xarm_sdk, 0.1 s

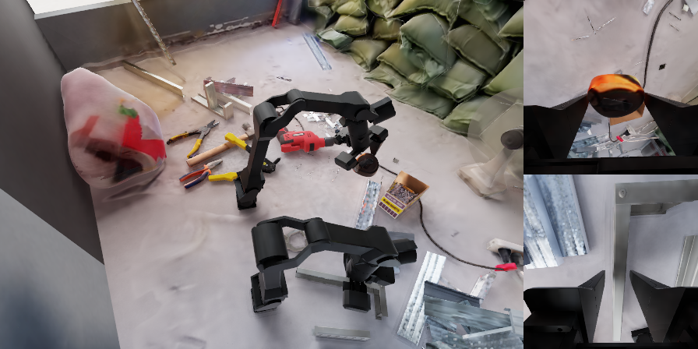R 243 -170 45, 0 0 -100, -38 -92 0, 36. L 408 165 136, 35 -15 -92, 85 46 25, 76. Camera -39 -348 825, 11 60 -79, 98 -18 0
right.set_servo_cartesian([243.4, -170.0, 45.4, 179.8, 0.0, -22.4])
right.set_gripper_position(360)
left.set_servo_cartesian([408.2, 164.7, 135.8, 164.7, 17.0, 113.5])
left.set_gripper_position(755)

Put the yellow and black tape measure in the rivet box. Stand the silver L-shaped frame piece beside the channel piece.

right.set_servo_cartesian([243.4, -170.1, 45.5, 179.8, 0.0, -22.4])
right.set_gripper_position(357)
left.set_servo_cartesian([465.8, 128.9, 138.1, 169.1, 22.6, 121.6])
left.set_gripper_position(359)
